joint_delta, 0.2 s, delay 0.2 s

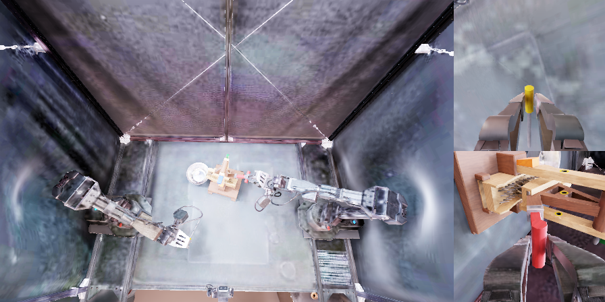R joints -22 -21 48 -6 8 -88, 153 -103 180, 31 74 -60, 15 58 80, 13. L joints -24 -11 49 13 31 -106, -125 170 77, -7 -41 -91, 33 85 -41, 10. Camera -165 3 1142, 42 -1 -91, 1 -100 1

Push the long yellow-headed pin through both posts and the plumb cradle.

R507494421514664484488 L617429589530278530490
